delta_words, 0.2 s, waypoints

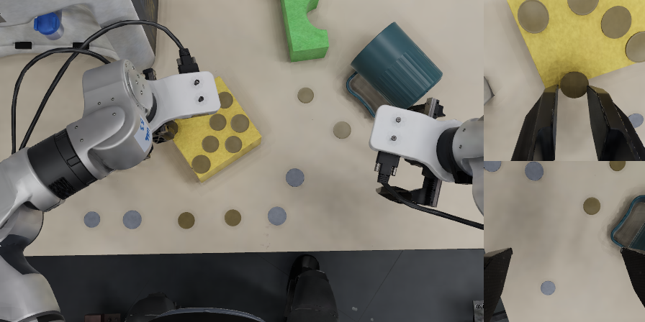R 178 750 130, -42 90 11, 26 1 97, 84. L -97 780 174, 18 98 2, 23 -2 -97, 22. Camera 852, 0 99 16, 100 0 0

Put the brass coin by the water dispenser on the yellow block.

R right 0 tipaway 0 open 1 L right 15 up 4 away 6 tipaway 1 ccw 4 close 10
